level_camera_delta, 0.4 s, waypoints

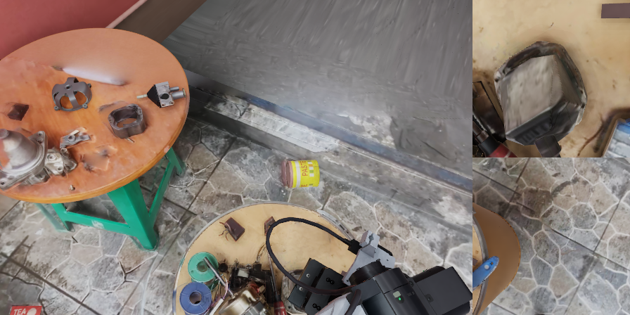R 374 412 180, 0 90 45, 100 0 1, 98. L 142 600 139, -7 92 40, 85 26 -45, 89. Camera 705, 0 83 55, 100 0 0

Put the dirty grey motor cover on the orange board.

R500500500 L484567531500497501501
